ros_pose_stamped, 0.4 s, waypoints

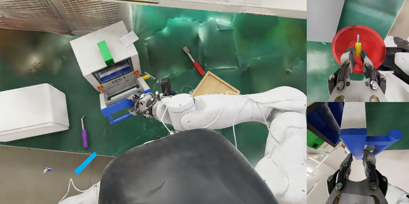R 371 7 211, 52 53 -68, -78 -3 -62, 31. L 151 -138 60, 1 -61 -79, -100 0 -1, 14. Camera 179 -8 1038, 19 -7 -98, -34 -94 0
right_pose: {position: {x: 0.3711, y: 0.0068, z: 0.2114}, orientation: {x: -0.715, y: 0.571, z: -0.041, w: 0.400}}
right_gripper: {position: 0.0308}
left_pose: {position: {x: 0.1510, y: -0.1378, z: 0.0599}, orientation: {x: 0.668, y: -0.669, z: 0.234, w: 0.226}}
left_gripper: {position: 0.0139}

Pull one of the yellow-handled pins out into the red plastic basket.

right_pose: {position: {x: 0.3711, y: 0.0066, z: 0.2114}, orientation: {x: -0.716, y: 0.571, z: -0.041, w: 0.400}}
right_gripper: {position: 0.0000}
left_pose: {position: {x: 0.1488, y: -0.1386, z: 0.0472}, orientation: {x: 0.668, y: -0.670, z: 0.233, w: 0.227}}
left_gripper: {position: 0.0000}
